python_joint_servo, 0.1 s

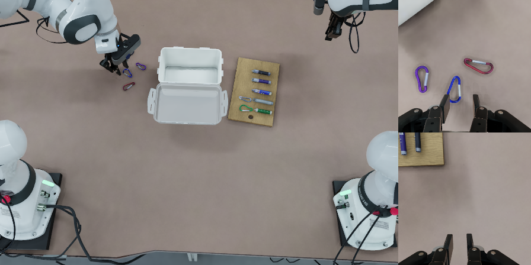R joints -27 14 36 -124 -10 134 -64, 547 -444 159, 0 0 -100, 98 -17 0, 23. L joints 23 34 -46 -128 33 145 79, 466 292 35, -8 -7 -99, -81 59 3, 37. Camera -271 -11 1123, 41 1 -91, 3 -100 1
right.servo_j([-0.464, 0.240, 0.636, -2.163, -0.175, 2.332, -1.120])
right.gripper.move(0.023)
left.servo_j([0.401, 0.586, -0.809, -2.240, 0.577, 2.524, 1.376])
left.gripper.move(0.037)

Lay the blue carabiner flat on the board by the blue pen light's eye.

left.servo_j([0.358, 0.616, -0.770, -2.221, 0.607, 2.565, 1.334])
